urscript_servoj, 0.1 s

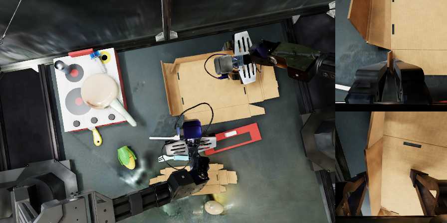R joints -48 13 30 6 24 -60, 316 -184 24, 25 29 -92, -96 -7 -28, 62. L joints -1 38 -2 50 65 -118, 133 -10 19, 69 -2 -72, -1 -100 1, 2. Camera 131 54 767, 7 -2 -100, -19 -98 0
servoj([-0.8425, 0.2326, 0.5262, 0.0965, 0.4117, -1.0468]) # right
rq_move(8) # right
servoj([-0.0181, 0.6619, -0.0315, 0.8659, 1.1290, -2.0568]) # left
rq_move(247) # left

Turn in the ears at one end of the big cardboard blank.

servoj([-0.8442, 0.2675, 0.5498, 0.0774, 0.4322, -1.0394]) # right
rq_move(3) # right
servoj([0.0586, 0.5968, -0.0512, 0.6693, 1.0628, -1.8727]) # left
rq_move(255) # left
